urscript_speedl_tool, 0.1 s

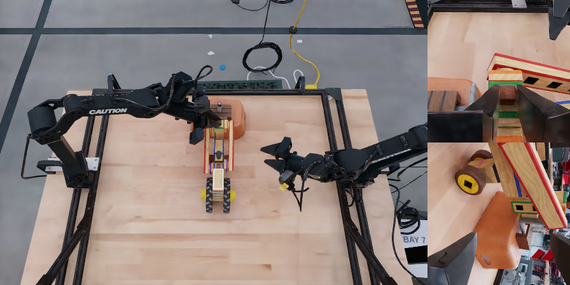R 155 878 343, -81 39 43, -29 -91 28, 60. L 0 832 440, 82 57 -2, -2 -1 -100, 13. Camera 1021, -1 91 41, 100 1 0

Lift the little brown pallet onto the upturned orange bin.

speedl(in_tool([0.000, 0.000, 0.000, 0.00, 0.00, 0.00]), a=5) # right
rq_move(63) # right
speedl(in_tool([0.000, 0.073, -0.001, 0.00, 0.00, 0.00]), a=5) # left
rq_move(255) # left
